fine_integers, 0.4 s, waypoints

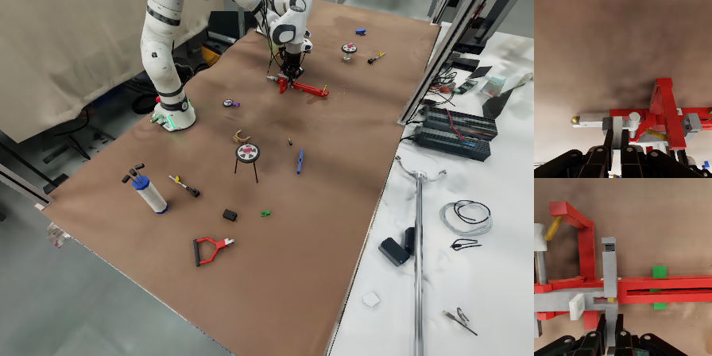R 372 -27 52, -1 -1 -100, 100 2 -1, 13. L 283 70 71, 2 -70 -71, 100 2 2, 11. Camera 855 -1124 852, -29 49 -82, 87 49 -2
37229,-2692,5172,-21986,-22428,149,1287,28276,7042,7058,17482,17700,-6987,1060

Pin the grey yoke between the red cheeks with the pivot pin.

37233,-2688,5172,-21983,-22421,130,0,28336,5799,6999,17470,17698,-6970,0
